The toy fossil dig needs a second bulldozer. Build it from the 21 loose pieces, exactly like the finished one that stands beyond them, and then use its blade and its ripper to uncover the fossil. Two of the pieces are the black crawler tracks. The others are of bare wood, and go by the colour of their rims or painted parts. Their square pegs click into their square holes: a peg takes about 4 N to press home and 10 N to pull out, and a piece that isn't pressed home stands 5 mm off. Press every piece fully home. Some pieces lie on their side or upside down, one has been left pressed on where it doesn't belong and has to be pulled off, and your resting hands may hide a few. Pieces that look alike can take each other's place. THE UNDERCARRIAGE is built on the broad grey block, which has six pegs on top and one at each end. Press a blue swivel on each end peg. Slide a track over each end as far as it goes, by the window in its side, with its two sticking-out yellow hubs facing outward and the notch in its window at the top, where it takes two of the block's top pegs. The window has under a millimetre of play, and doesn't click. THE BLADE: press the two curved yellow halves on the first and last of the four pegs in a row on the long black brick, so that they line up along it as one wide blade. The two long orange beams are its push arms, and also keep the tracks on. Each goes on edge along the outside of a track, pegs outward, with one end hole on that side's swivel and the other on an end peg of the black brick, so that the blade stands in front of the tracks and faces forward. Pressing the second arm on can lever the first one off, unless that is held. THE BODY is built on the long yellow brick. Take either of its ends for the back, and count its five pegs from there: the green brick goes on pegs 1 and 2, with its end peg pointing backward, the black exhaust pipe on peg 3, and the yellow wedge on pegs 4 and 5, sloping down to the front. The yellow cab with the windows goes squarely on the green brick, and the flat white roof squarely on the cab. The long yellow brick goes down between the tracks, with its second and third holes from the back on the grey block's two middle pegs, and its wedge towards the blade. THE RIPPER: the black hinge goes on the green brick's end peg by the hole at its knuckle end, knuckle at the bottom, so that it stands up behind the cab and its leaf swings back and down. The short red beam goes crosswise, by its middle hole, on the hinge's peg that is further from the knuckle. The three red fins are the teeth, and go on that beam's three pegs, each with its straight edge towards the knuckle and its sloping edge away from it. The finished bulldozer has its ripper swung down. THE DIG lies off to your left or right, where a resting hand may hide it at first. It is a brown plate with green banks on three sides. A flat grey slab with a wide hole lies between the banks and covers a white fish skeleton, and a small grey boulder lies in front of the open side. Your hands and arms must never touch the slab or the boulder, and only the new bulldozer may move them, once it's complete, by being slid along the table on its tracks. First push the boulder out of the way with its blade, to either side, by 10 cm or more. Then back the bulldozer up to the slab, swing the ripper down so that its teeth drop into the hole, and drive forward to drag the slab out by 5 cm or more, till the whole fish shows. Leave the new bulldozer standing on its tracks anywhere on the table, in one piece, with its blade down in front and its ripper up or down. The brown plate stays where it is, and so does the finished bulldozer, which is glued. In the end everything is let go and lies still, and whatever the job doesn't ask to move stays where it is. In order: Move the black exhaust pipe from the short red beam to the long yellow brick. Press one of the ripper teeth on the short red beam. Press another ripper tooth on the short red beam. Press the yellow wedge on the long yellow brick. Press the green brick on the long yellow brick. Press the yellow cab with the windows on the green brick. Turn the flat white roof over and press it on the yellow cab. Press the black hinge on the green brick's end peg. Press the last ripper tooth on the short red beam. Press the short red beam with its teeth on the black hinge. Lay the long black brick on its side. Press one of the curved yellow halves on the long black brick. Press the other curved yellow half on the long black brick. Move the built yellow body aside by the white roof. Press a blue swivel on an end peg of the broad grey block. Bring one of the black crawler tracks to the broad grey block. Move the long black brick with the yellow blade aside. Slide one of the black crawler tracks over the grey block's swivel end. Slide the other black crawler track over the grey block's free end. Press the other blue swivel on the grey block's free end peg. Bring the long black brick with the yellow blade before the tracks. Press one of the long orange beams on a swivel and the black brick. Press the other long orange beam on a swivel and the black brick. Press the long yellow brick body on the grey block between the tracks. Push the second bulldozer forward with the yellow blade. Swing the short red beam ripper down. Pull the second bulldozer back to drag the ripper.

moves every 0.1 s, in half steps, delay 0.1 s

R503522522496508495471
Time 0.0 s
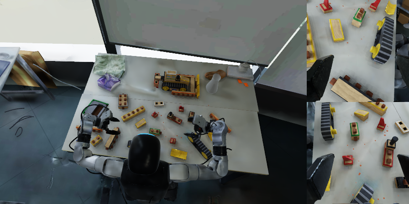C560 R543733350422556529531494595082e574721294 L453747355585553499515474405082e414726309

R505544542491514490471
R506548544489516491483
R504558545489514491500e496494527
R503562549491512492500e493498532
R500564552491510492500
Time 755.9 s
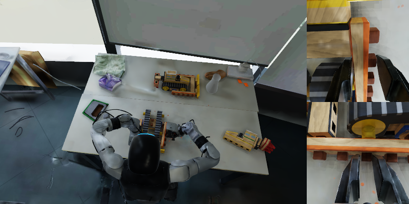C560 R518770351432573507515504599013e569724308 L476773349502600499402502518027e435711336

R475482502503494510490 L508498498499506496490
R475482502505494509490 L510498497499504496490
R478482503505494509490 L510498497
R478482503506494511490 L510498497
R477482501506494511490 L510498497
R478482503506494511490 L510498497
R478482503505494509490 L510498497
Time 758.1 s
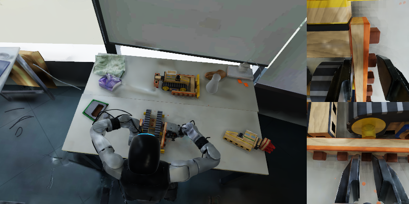C560 R518770351432573509517504598013e570724307 L476773350504600502402503518027e434711336

R474488492503490510490 L504498511505496496490
R474488492503490510490 L504498511505496496490
R474488492502490508490 L504498511
R474488492502490508490 L504498511
R474488492501490508490 L503498510
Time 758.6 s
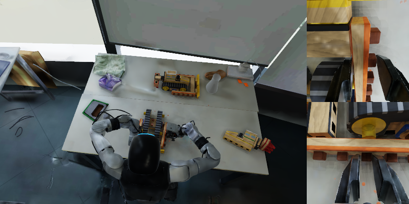C560 R518770351432573509517504598013e570724307 L476773350504600503402503518028e434711336

R474488492501488510490 L505498509
R474488492501488510490 L505498509
R476486491503490510490 L503498510
R476486491502490508490 L503498510
R474486492502490508490 L503498510
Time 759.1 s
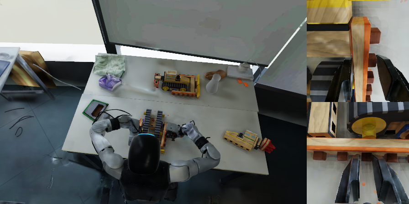C560 R518770351432573509517504598013e570724307 L476773350504600503402503517027e434711336

R474488492501490510490 L503498510
R474486492503490510490 L503498510
R474486492503490510490 L503498510
R474486492503490510490 L503498510
R474486492503490510490 L503498510
R476486491503492510490 L506498504503500497490
R477486488505494509490 L508498499504502494490
R477488486507494508490 L508500498504502494490
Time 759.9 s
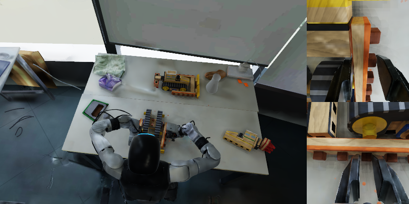C560 R518770351433573509518504598013e570724307 L476773350504600503402504518027e434711336

R474488485507494508490 L506500498506502494490
R472488486507494508490 L504500501507502496490
R474488485507494508490 L506500498507502496490
R474488485505494509490 L506500500505502496490
R474486485503494510490 L504500499
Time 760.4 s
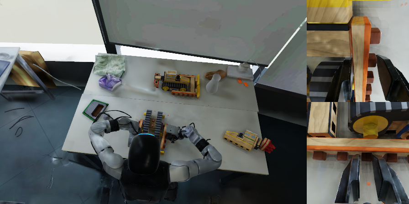C560 R518771349433574513519501598013e571723304 L476773349505600506402504519027e433711335

R474486490503494510490 L504498501
R474486492501492510490 L505498503
R477486493503492510490 L506498504
R477486493503492510490 L506498504
R477486493503492510490 L506498504
R475486493502492508490 L506498504
R475486493502492508490 L506498504
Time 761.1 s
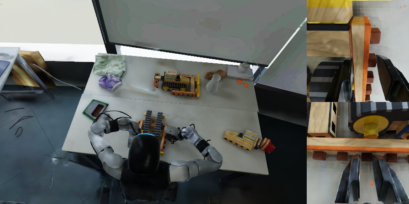C560 R518771348433573513520500598013e571723304 L476773349506600507402504520027e432711335

R475486493501492510490 L505498503
R475486493501492510490 L505498503
R475486493501492510490 L505498503
R477486493501492510490 L504498501
R475486493503490510490 L504498501
R475486495503490510490 L504500501
R477486495503490510490 L504500501
R477486495503492510490 L505500503
R475486495503492510490 L505498503
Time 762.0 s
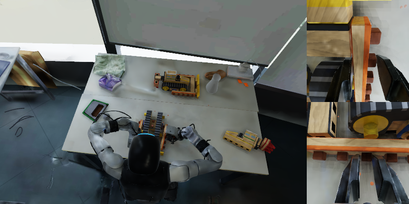C560 R518771348434574513520501598013e571723304 L476773349506600507402504520028e432711335

R475486493503492510490 L505498503
R473482494503490510490 L512498498501502496490
R473480494506490511490 L517496494498504492490
R473480494506490511490 L517496494498504492490
R471478495506490513490 L517496494498504492490
R469478495508490512490 L515496495498504494490
R470476497510490511490 L515496495498502494490
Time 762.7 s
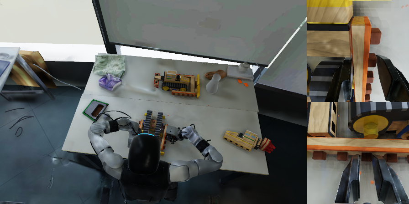C560 R518771348434574513520500598013e571723303 L476773349507600507402505520028e432711335

R470476497510490511490 L515496495498502494490
R468476500510490511490 L515496495498502494490
R469476502510490511490 L515496495498502494490
R469478502508490512490 L515496495498502494490
R469478502506490513490 L515496495498502494490
